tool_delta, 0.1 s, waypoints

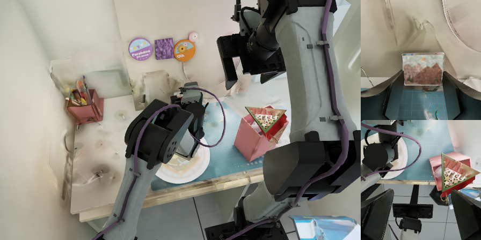R 155 400 436, -12 88 45, 97 1 24, 87. L 4 654 611, -21 0 98, 98 1 21, 57. Camera 702, -1 79 62, 100 1 0

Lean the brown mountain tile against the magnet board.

L491501505500499500459
